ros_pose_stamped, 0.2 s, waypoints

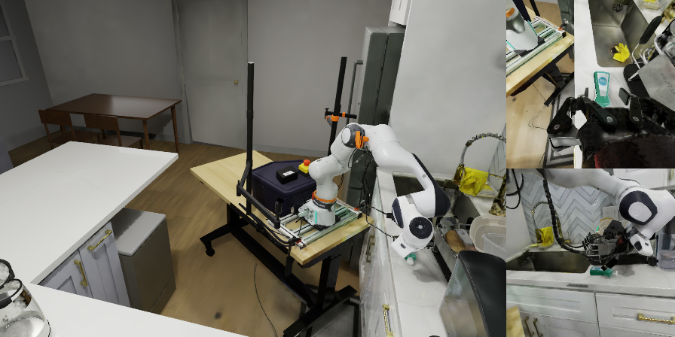R 528 -86 294, -30 62 -73, 83 54 12, 71. Camera 998 -1245 1178, -72 53 -44, 60 80 0
pose: {position: {x: 0.5279, y: -0.0857, z: 0.2942}, orientation: {x: -0.423, y: -0.827, z: -0.223, w: 0.296}}
gripper: {position: 0.0715}

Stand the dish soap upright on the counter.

pose: {position: {x: 0.5267, y: -0.0774, z: 0.2749}, orientation: {x: -0.429, y: -0.824, z: -0.224, w: 0.294}}
gripper: {position: 0.0713}
